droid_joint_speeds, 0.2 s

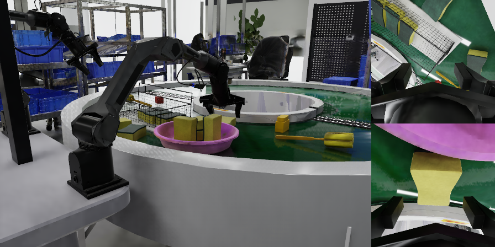R joints 5 136 -110 21 38 -35, 580 -193 63, 52 25 -82, -47 88 -3, 85. L joints 6 68 -56 -19 53 -17, 295 277 218, 54 -21 -82, -36 81 -45, 68. Camera -315 -960 327, 65 72 -25, 74 -67 0

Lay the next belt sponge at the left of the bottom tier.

[0.00, 0.00, 0.00, 0.01, 0.02, 0.01, 0.00, 0.00, 0.00, 0.00, 0.00, 0.00, 0.00, 0.19]
